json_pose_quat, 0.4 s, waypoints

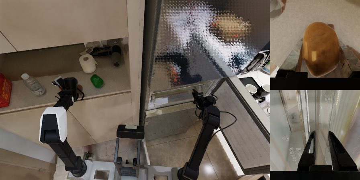R 545 -439 131, 95 25 -19, -18 -6 -98, 23. L 411 459 292, 58 65 -50, 75 -66 1, 60. Camera -94 -30 1048, 57 4 -82, 6 -100 -1
{"right": {"position": [0.545, -0.439, 0.131], "rotation": [0.501, -0.615, 0.468, -0.390], "gripper": 0.023}, "left": {"position": [0.411, 0.459, 0.292], "rotation": [0.204, -0.788, -0.355, -0.459], "gripper": 0.060}}

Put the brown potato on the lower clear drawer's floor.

{"right": {"position": [0.482, -0.457, 0.127], "rotation": [0.498, -0.615, 0.472, -0.389], "gripper": 0.000}, "left": {"position": [0.410, 0.457, 0.305], "rotation": [0.202, -0.791, -0.353, -0.457], "gripper": 0.020}}
